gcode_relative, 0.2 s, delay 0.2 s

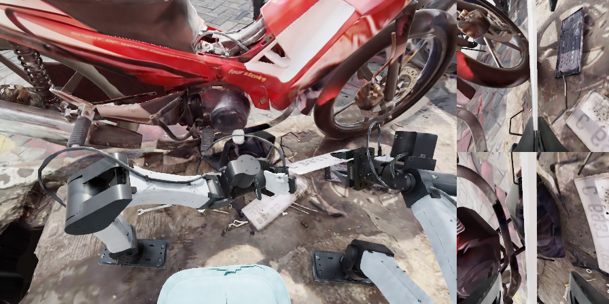R 250 -275 300, 60 44 -67, -67 -17 -72, 49. L 233 -128 280, 50 -81 -29, -70 -19 -69, 2. Camera -80 -6 834, 55 7 -83, 7 -100 -4

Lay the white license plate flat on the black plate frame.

T1 G91 G1 X0.0 Y0.0 Z0.0 A0.0 B0.0 C0.0 S50.1
T2 G91 G1 X0.0 Y0.0 Z0.0 A0.0 B0.0 C0.0 S0.0
